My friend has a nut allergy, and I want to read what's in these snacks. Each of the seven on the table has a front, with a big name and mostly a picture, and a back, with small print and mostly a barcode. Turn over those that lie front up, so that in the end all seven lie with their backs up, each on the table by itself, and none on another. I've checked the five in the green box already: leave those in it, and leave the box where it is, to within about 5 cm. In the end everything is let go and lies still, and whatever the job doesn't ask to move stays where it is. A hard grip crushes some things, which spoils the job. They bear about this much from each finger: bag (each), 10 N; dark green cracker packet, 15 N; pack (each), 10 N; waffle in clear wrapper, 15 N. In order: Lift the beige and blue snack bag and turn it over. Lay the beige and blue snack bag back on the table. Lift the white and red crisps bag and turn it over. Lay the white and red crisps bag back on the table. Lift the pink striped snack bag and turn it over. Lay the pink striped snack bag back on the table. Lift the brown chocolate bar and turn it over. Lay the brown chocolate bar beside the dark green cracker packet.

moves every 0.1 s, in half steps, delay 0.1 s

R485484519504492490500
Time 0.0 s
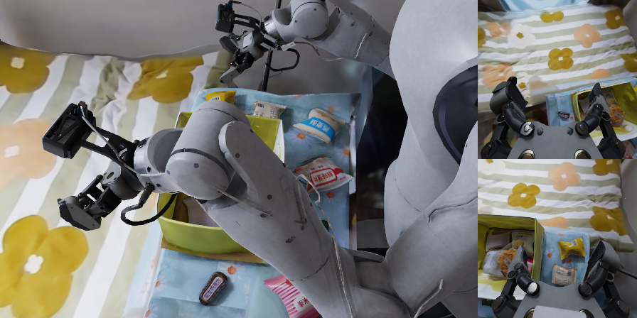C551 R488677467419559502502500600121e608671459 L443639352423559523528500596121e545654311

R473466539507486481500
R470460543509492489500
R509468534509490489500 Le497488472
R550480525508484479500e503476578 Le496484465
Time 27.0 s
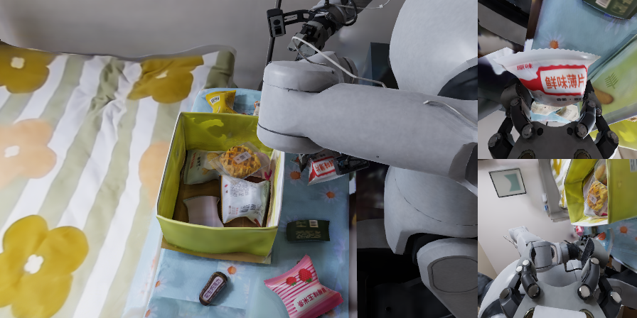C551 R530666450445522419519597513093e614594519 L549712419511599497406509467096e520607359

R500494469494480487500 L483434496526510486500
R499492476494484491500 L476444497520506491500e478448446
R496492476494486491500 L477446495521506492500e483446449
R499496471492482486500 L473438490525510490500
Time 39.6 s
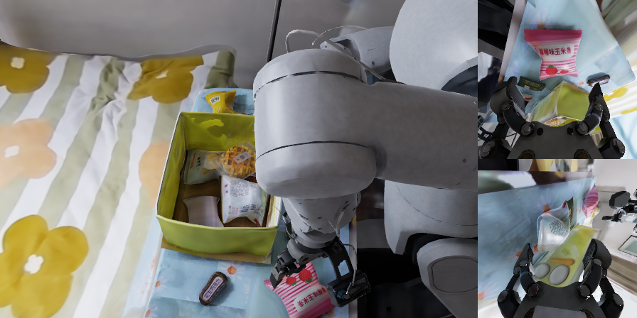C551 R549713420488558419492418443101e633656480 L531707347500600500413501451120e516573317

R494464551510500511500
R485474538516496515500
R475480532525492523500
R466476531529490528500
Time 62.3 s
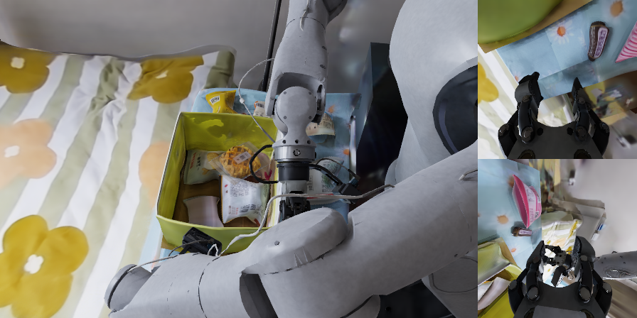C551 R526684347500555416502416445054e545631477 L483718339523589540586500449058e520605297

hold
R496486526488504500500 L520488494
R491472551476510501500 L539476487497504501500
R489486547484510499500 L529480488
R490486548484510499500 L535480486499504502500
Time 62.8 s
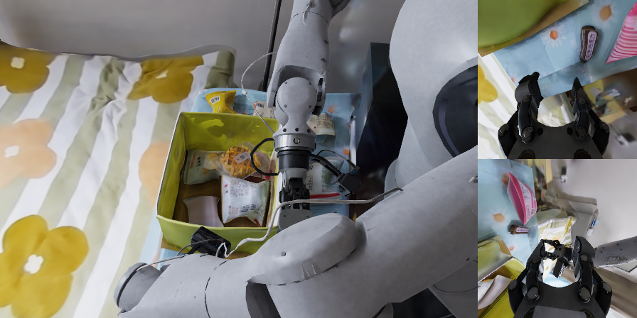C551 R525681352497546411501411454054e548632483 L488716337523589539586500448058e521602293

R489470555474510500500 L553476479496504502500
R489482555479510499500 L550478482
R486484555482512498500 L548488492499504502500e517470477
R489474550478510500500 L552500493496506502500e513476483
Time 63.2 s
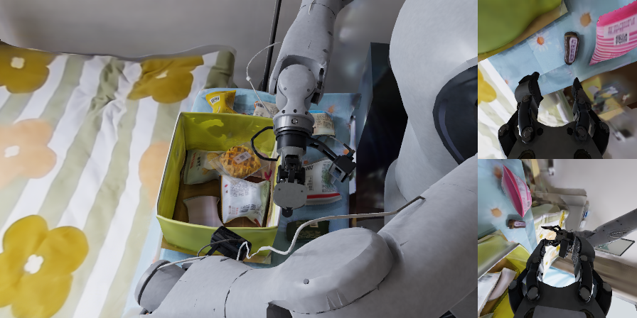C551 R523676362491532406498405468054e556632492 L496712335523590537584501446058e525596286

R487478551479510499500 L553506491494506501500
R492490531489506498500 L529502495
R494492525491506499500 L512510500
R493484522488506500500 L503516502
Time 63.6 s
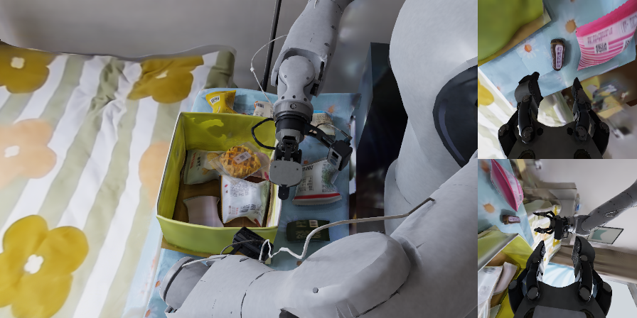C551 R521672369486520403497402480054e562632498 L504713334523591535583500444058e527594284

R492488523491506499500 L507520504
R494490520493504500500 L503516502497502501500
R496490517493502500500 L502514501
R496492514493502500500 L501512503
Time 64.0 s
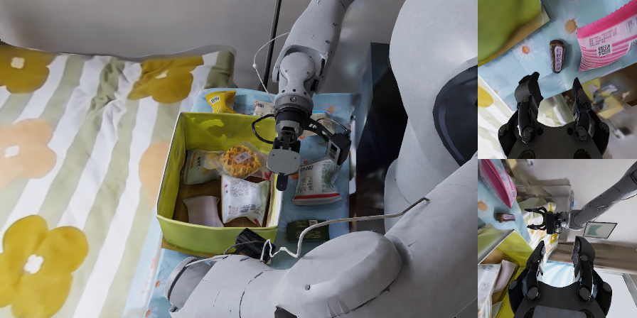C551 R520669374483513402496401487054e566632501 L505716335524591534582500443058e526595285

R494494513496504500500 L502512501
R494496513496504500500 L502510501
R495492511494502501500 L500510500
R497496508 L500508500e494498510
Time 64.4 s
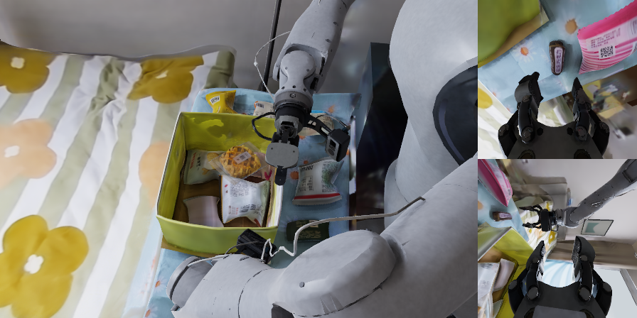C551 R519667376482509402497400491054e567632502 L506717336524591533582500443058e526596286

R497500505 L500506500e495496508
L499502497
hold
L497500498
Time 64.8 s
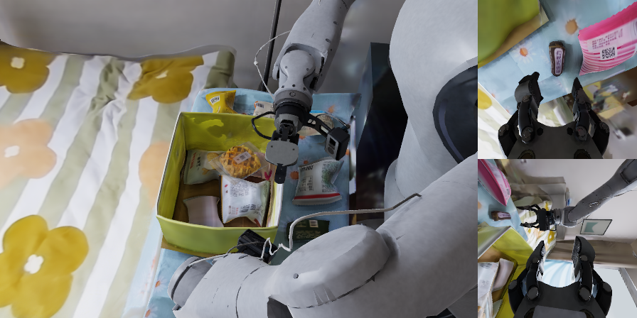C551 R519667376481509402497400492054e568632502 L506718336523591533582500443058e525596287

L498500496
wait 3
L505516503
L509530508
L512530510
L511526509
L506522509
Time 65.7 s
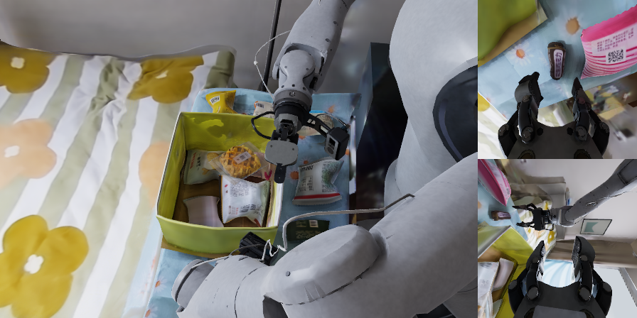C551 R519667376481509402497400492054e568632502 L507723337523591533582500443058e524599289

L507520507
L506516506
L506516506499502502495
L505516508499502502495
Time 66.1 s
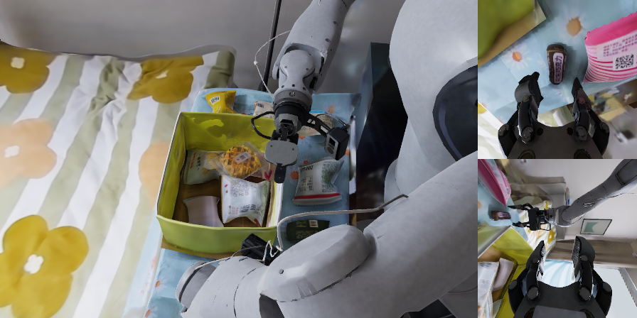C551 R519667376481509402497400492054e568632502 L508726338523591533582500443057e523601290

L506516509500500500492
L504512505500500500492
L503506502500500500492
L502502501500500500492
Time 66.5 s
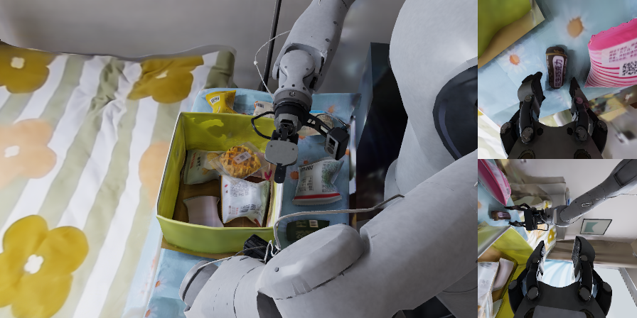C551 R519667376481509402497400492054e568632502 L509728339523592533582500442047e523603291

L502502501500500500492
L502502501500500500492
L502502501500500500492
L502502501500500500492
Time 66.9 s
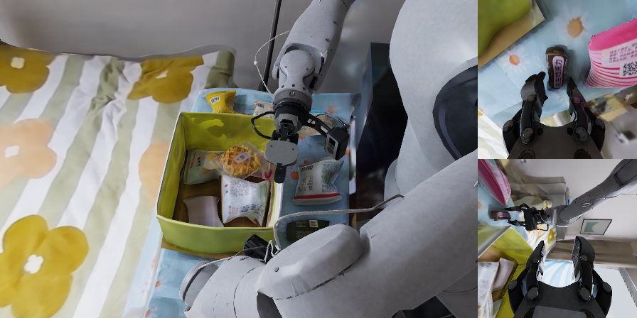C551 R519667376481509402497400492054e568632502 L509728339523592533582500442037e523603291

L502502501500500500492
L500500500500500500492
L499500502500500500492
L499500502500500500492
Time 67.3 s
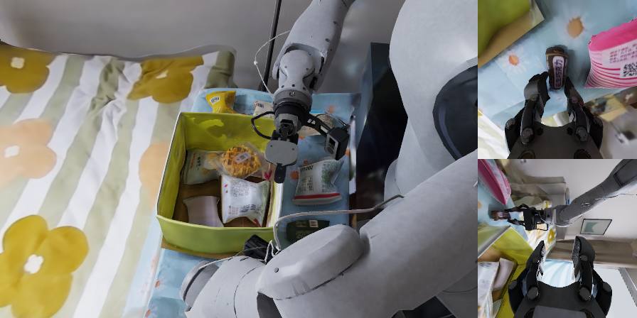C551 R519667376481509402497400492054e568632502 L509729339523592533582500442027e523603291

L500500500500500500492
L501500498500500500492
L500500500500500500495
R499496502498502499500 L496474495501496498495
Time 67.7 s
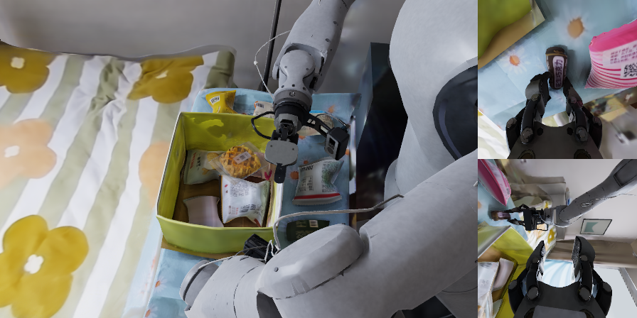C551 R519667376481509402497400492054e568632502 L509729339523592533582500442023e523602291

R497494505496502500500 L494450491501494498506
R497492505 L489442491500480496500
R497494505496502500500 L492450495500468493500
R495494504 L495456497501464491500
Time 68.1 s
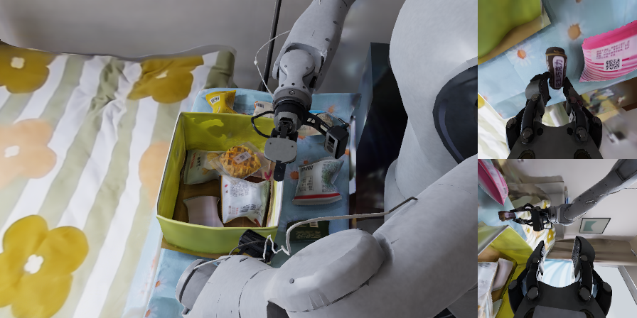C551 R518666377480506402496400494054e568632503 L508720338522591535587498451023e526598286

R495496504496502500500 L496456500503464492500
R494494506 L497458501503462492500
R497494505496502500500 L498458503501462491500
R497492505 L501456506501464491500
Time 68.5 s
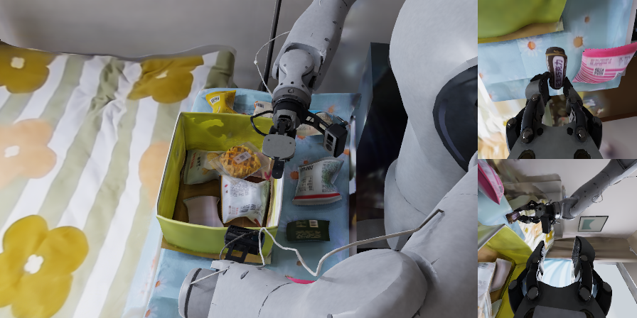C551 R518664378479504402496400497054e569632503 L507712338517590541597492477023e531594279

R497494505497502501500 L501456506501464491500
R495494504496502500500 L501458506502464489500
R495494504 L503458507503466488500
R497494505497502501500 L503460507504468483500
